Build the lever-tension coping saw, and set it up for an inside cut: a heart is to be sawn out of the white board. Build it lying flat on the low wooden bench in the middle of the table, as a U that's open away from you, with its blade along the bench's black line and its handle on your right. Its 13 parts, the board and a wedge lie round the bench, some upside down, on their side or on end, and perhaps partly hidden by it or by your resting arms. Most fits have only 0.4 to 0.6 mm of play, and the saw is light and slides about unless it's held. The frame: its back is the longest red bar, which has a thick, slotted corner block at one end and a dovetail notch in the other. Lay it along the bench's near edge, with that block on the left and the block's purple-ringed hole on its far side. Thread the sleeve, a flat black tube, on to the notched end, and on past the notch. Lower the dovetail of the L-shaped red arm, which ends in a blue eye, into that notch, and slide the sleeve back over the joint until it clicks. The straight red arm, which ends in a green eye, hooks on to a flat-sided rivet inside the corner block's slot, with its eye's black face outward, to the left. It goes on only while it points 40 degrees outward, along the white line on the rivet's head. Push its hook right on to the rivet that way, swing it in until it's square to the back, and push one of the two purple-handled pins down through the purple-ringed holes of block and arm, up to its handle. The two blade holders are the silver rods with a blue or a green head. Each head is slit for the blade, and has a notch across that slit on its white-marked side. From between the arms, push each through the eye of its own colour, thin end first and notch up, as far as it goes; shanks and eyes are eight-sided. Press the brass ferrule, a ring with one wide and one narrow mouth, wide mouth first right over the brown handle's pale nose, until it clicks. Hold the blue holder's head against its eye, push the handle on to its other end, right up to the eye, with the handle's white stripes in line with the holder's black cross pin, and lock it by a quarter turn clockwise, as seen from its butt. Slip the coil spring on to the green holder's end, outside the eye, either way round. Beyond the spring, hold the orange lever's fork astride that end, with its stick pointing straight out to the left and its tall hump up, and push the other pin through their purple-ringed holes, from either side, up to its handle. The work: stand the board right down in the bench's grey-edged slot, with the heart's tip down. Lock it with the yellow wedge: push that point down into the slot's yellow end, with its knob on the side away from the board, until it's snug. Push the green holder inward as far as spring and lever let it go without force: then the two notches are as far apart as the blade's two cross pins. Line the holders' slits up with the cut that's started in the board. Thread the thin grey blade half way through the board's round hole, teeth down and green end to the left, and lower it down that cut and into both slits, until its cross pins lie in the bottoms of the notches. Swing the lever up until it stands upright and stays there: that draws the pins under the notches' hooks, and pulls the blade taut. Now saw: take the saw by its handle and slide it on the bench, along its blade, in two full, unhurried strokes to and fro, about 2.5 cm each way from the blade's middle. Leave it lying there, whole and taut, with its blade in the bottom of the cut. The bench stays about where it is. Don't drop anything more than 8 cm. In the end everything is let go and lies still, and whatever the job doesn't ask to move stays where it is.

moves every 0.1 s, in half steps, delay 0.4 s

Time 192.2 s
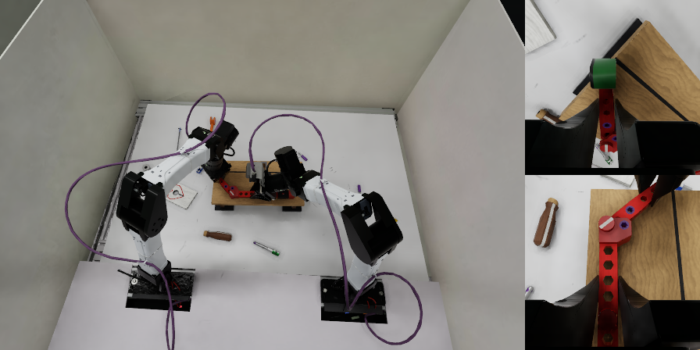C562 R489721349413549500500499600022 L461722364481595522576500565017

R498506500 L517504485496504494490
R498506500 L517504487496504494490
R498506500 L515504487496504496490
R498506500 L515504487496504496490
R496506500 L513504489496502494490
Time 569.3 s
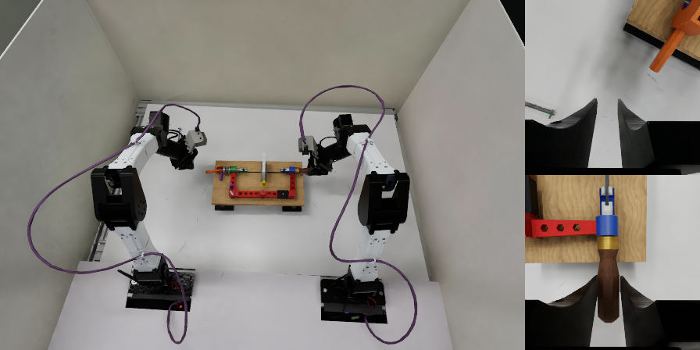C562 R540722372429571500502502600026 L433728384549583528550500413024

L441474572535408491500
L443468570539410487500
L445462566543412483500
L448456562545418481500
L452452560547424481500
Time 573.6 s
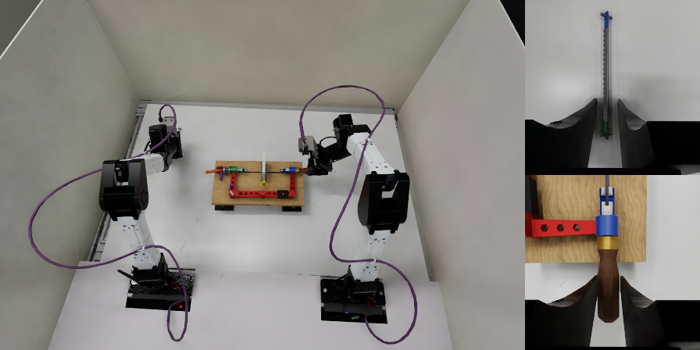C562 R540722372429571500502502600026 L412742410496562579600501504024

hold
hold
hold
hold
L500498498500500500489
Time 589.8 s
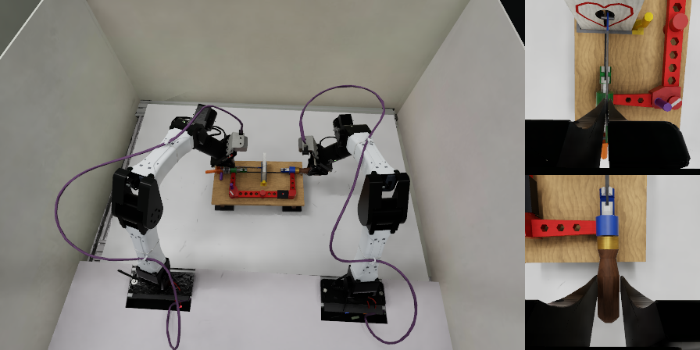C562 R540722372429571500502502600026 L476713372569572500502499400002

L539486509507506487499
L537484509509506487499
L537484509509508487499
L537482509509508487499
L537482507509508487499
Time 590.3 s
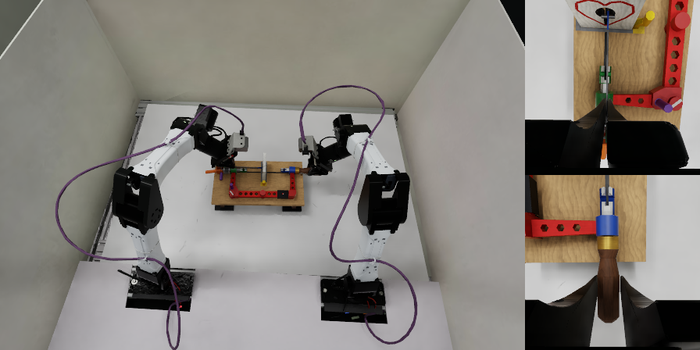C562 R540722372429571500502502600026 L476714372569573500502498400002

L537482507509508487499
L537482507509508487499
L537482509509508487499
L537482507509508487499
L537482507509508487499
L537482507509508485499
L500500500500500500499
hold
hold
hold
hold
L500500500
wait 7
L498500502
L498498502
L496498502
L496496504
L496496504502502500499
L496494506
L494494506
L494492506502504502499
L495490508
L495490508
L495490508
L495490508
L497490508504502502499
L495490508
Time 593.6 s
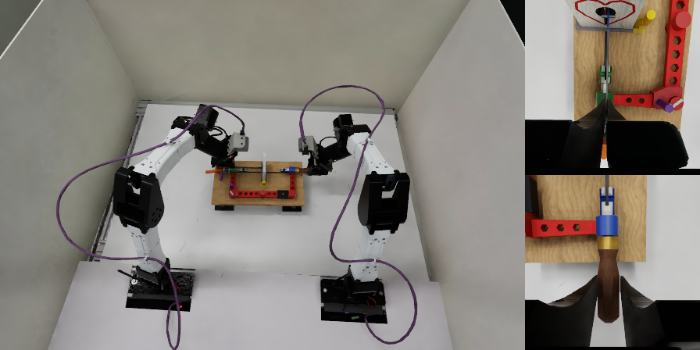C562 R540722372429571500502502600026 L476714372568573499502498400001

L495490508
L494490506
L496490506
L496490506
L496492504
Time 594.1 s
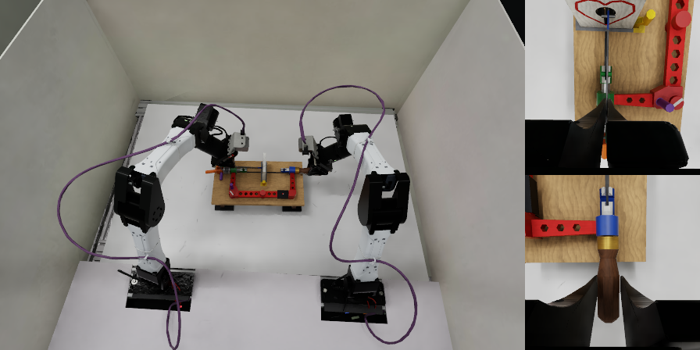C562 R540722372429571500502502600026 L476714373568573499501498400001

L494496502
L490502499
L490502497
L490502497
L492504497
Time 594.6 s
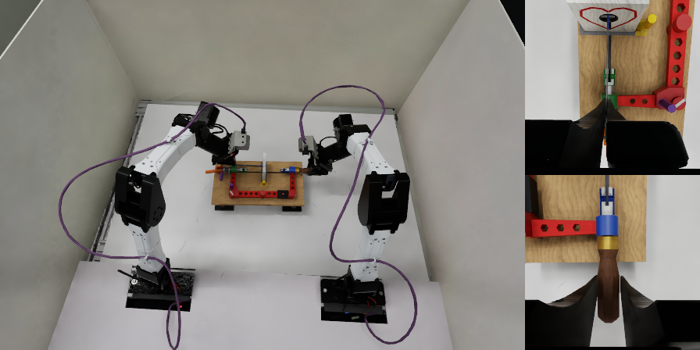C562 R540722372429571500502502600026 L477713374568573500500500400001

L494502496
L494502496
L494502496
L494502496
L494502496
L496502496
L498502496
L500502496
L502502498
L506502498
L508500499
L512500499
L512500499
L514500501
L516500501
L520500501
L522500500
L522500502
L524500504500500498499
L526500504
L530500506502500496499
L536502505
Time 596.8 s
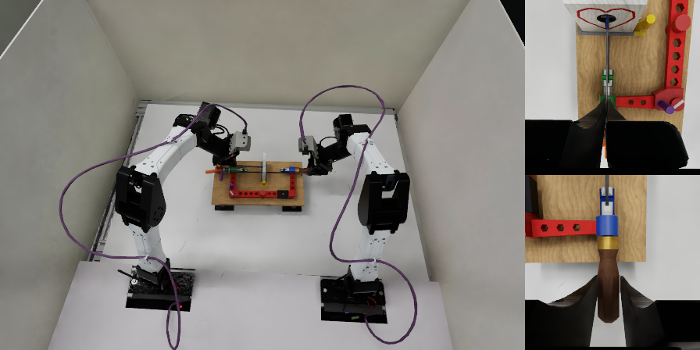C562 R540722372429571500502502600026 L477713373567574499500499400001

L540502505500498494499
L542504505500498494499
L543506507500498494499
L543508507500498494499
L543510507500498494499
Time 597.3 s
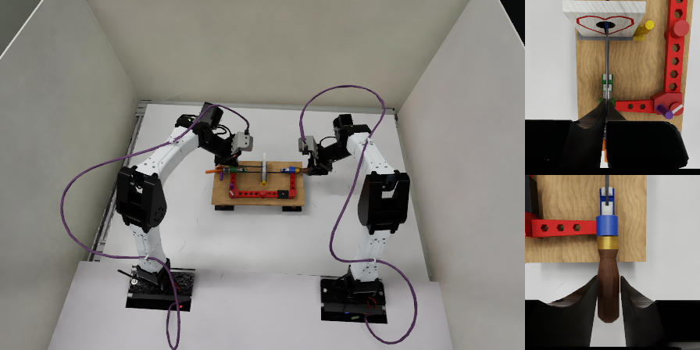C562 R540722372429571500502502600026 L479713373568574499499500400001

L545512507500498494499
L547514507497498492499
L548514505497498492499
L549514507497498492499
L546514505497498492499
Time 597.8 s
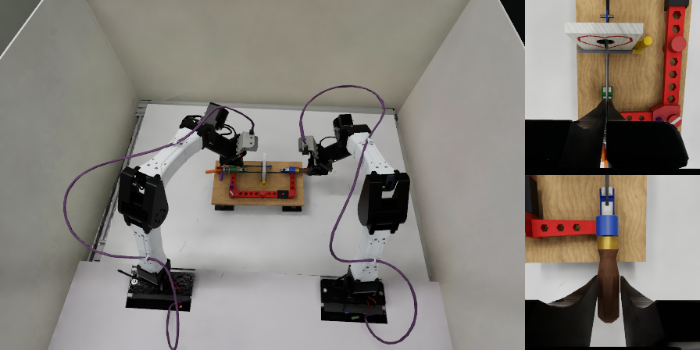C562 R540722372429571500502502600026 L484712373569573500500501400001

L544514505497498492499
L536514505497498492499
L534514506497500492499
L534514504497500492499
L536514503498500494499
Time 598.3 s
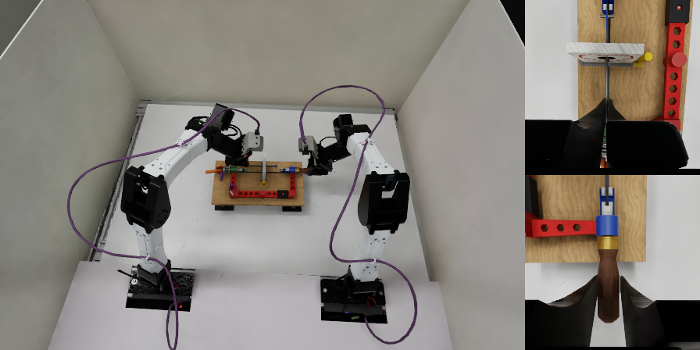C562 R540722372429571500502502600026 L489713373570571501501501400001

L536512501498500494499
L534512502498500494499
L530512502498500494499
L526514504498500494499
L524512504
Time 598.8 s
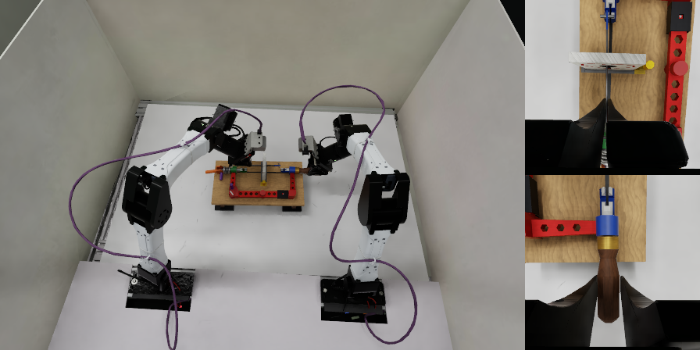C562 R540722372429571500502502600026 L491713373571570502501501400001

L524512502
L524512502
L524512502
L520512501
L514508499
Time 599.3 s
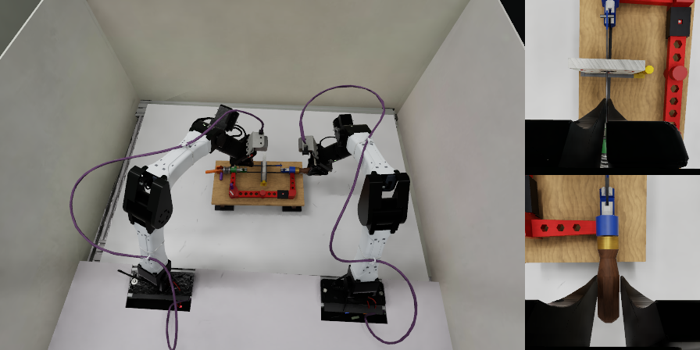C562 R540722372429571500502502600026 L492713373571570502502501400001

L508500497
L504496498
L502496498
hold
hold
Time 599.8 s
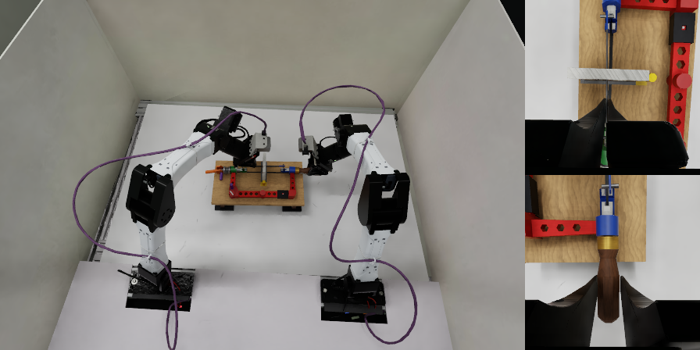C562 R540722372429571500502502600026 L495715374572569502502500400001

hold
hold
L498502498
hold
L500504496
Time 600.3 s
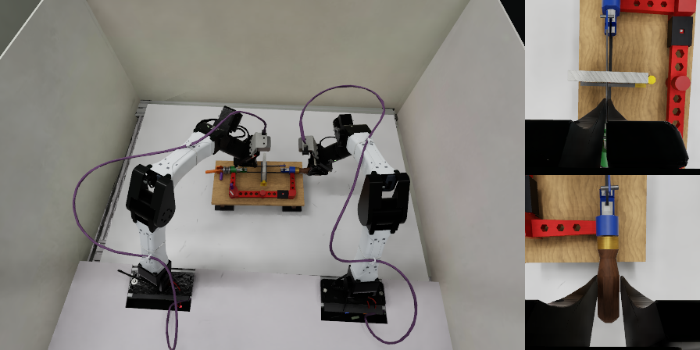C562 R540722372429571500502502600026 L495715374573568501501500400001

L500506496500502500499
L500506496
L502504498
L502504498
L502504500
L502506500
L502506502
L500508502
L502508502
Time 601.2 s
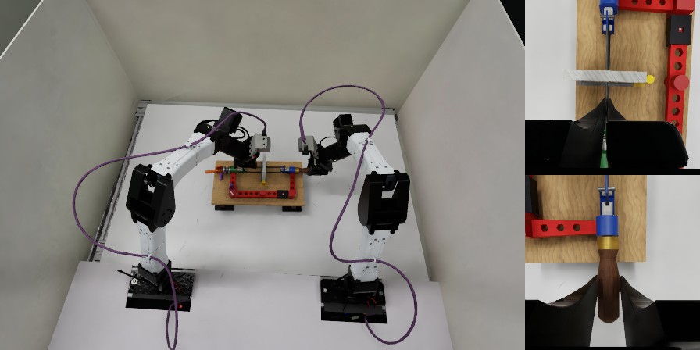C562 R540722372429571500502502600026 L495716373573568500501499400001

L500508502
L500510502
L500510502
L500510502
L500510502
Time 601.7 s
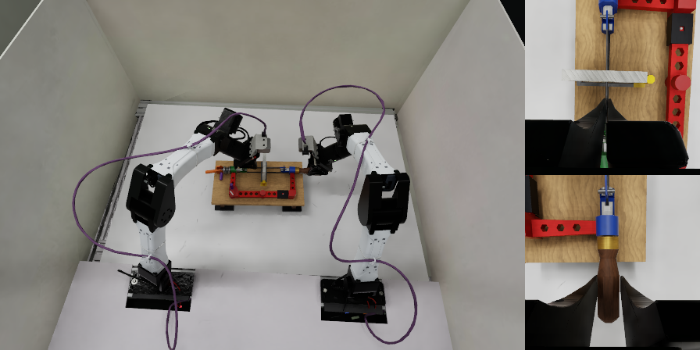C562 R540722372429571500502502600026 L495716373573568500501499400001

L500508500
L500508500
L500506500
L500506500
L500504500
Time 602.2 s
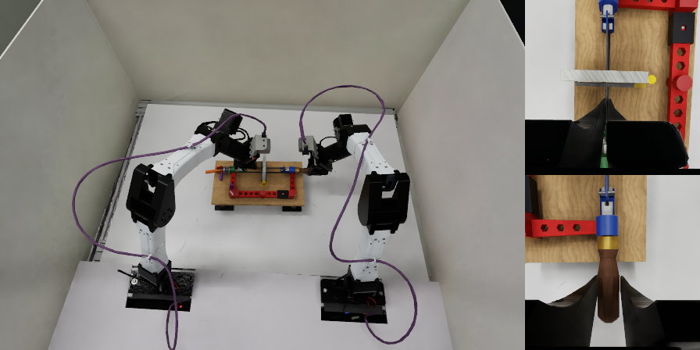C562 R540722372429571500502502600026 L495717373573568500501499400001

hold
hold
hold
L500504500
L500506500
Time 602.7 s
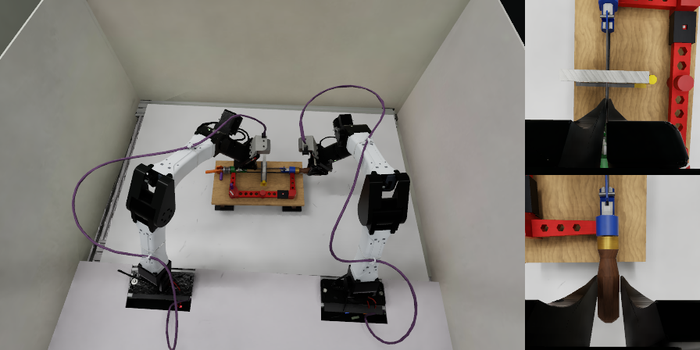C562 R540722372429571500502502600026 L495718373573568501501500400001

L500506502502502498499
L500506502
L500506502
L498506502
L498508502
L498508502
L498508502
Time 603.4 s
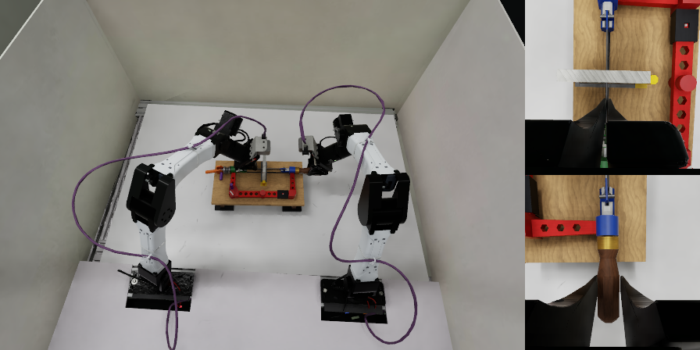C562 R540722372429571500502502600026 L495719373574568500501500400001

L498508502
L498508502
L498510502
L496512502
L498512502
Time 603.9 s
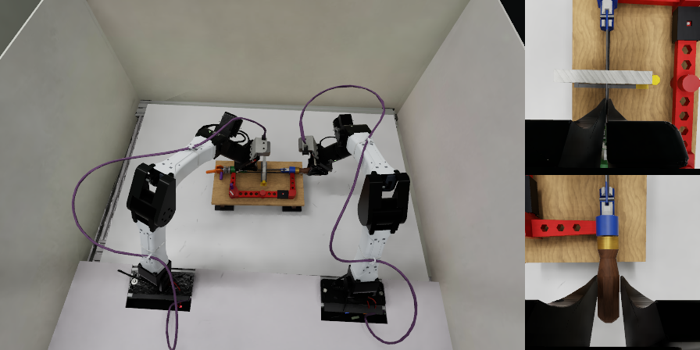C562 R540722372429571500502502600026 L495720373574567501500500400001

L498512502
L498510502
L498510502
L498508500
L498508500
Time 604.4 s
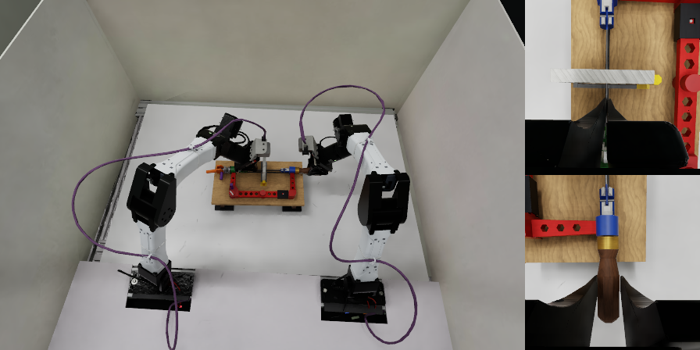C562 R540722372429571500502502600026 L495721373574567501500501400002

L498508500
L498508500
L498508502
L498508500
L498508500
L498508500
L498508500
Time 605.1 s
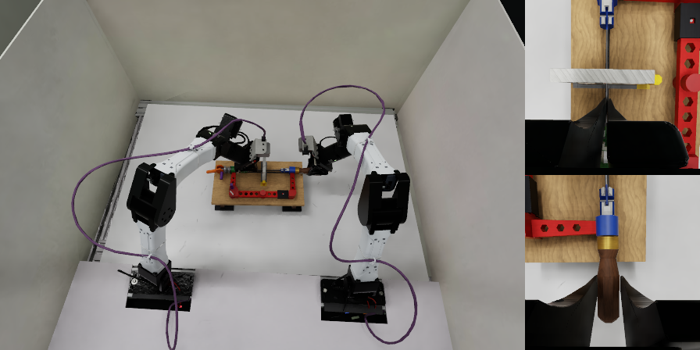C562 R540722372429571500502502600026 L495722373574567501500501400002

L498508500
L498508500
L498508500
L498508500
L498508500
L498504500500500502514
L500500500500500502508
L500500500500500502512
L500490502
L500482502
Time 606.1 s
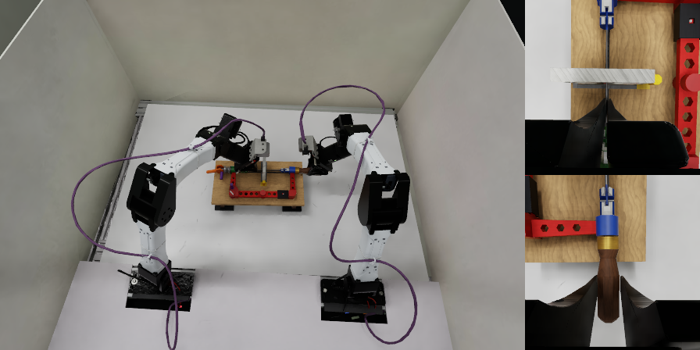C562 R540722372429571500502502600026 L495722373575566500500500400002

L500482502
L500482502
L500484502
L496474502
L494466502
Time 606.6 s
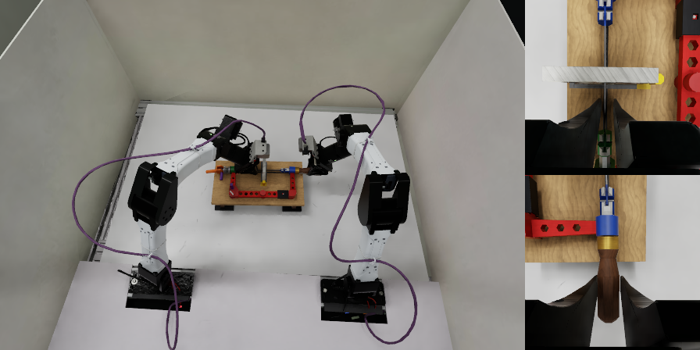C562 R540722372429571500502502600026 L495724373574567499500499400014

L488454503
L484442505
L474428506
L468416504
L450402508504498496513
L435388511504500496513
L396404509503502492509
L362428504501506492500
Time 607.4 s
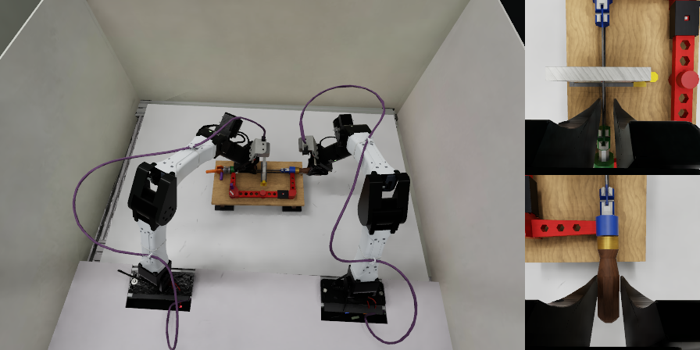C562 R540722372429571500502502600026 L494720372573568497498498400014

L335458488497506486500
L330472482497506482500
L348486471502506476500
L365498462504506470500
L423524457502508476500
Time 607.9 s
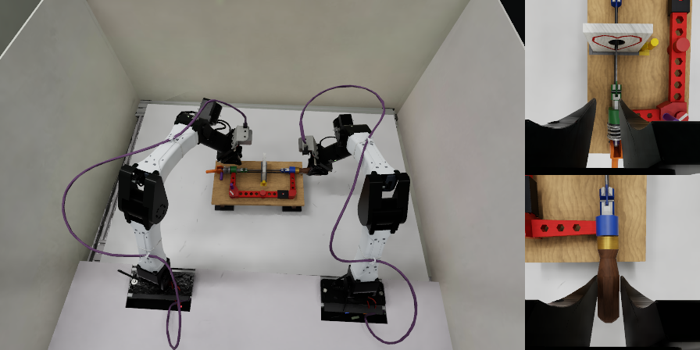C562 R540722372429571500502502600026 L474710377575567499500499400026

L471538464503508482500
L508538473503508488500
L525532484503506490500
L520512499505502492500
L512498501504500494500
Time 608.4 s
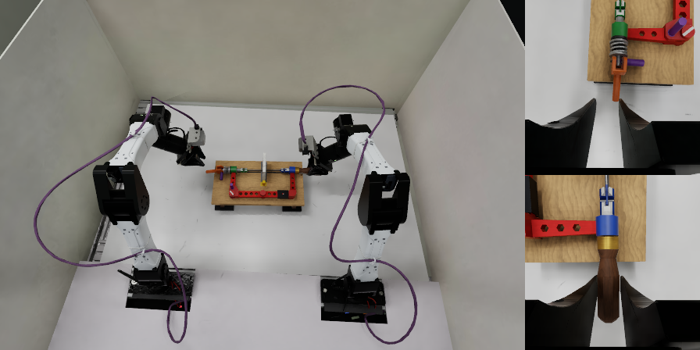C562 R540722372429571500502502600026 L448715375581558501502500400026

L510492499502500494500
L508490495498500494500
L508490493498500494500
L507490491498500494500
L507492491
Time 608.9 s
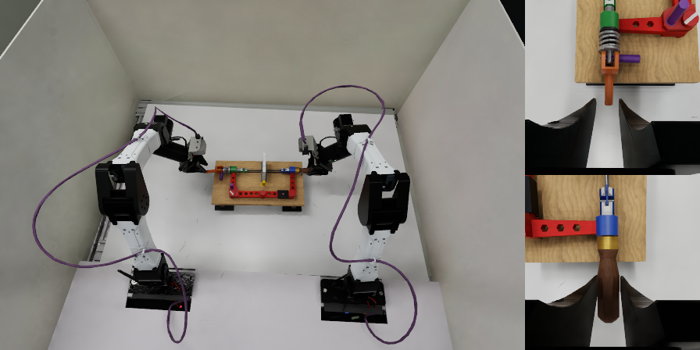C562 R540722372429571500502502600026 L450720374582557500499502400026

L505492492
L503496492
L502496494
L500496494
L498496494
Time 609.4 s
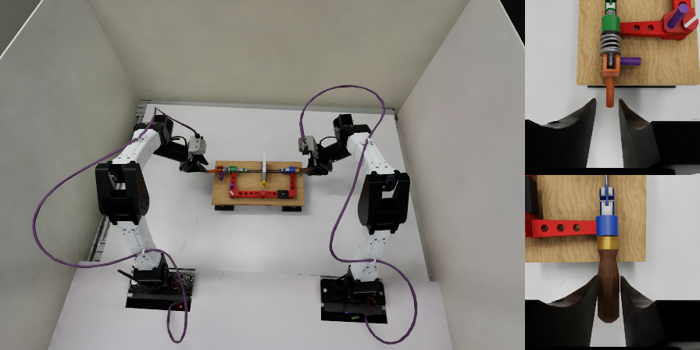C562 R540722372429571500502502600026 L451719374583555500499502400026

L498496496
L498496496
L498496498
L498496500
hold
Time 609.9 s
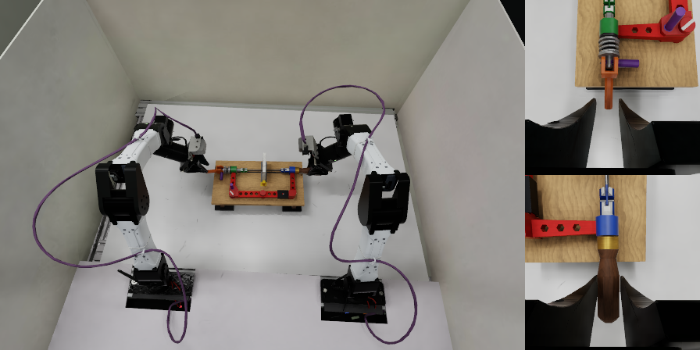C562 R540722372429571500502502600026 L451719374584555500499501400026

hold
hold
hold
L504510502
L508518501
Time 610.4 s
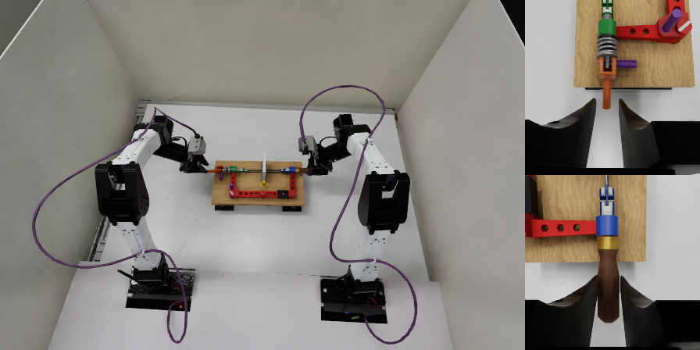C562 R540722372429571500502502600026 L451719373584555499499501400026

L512526501
L517528507
L517528511
L517526515504496502500
L513524515504496502500
L511522515
L507512516506498502500
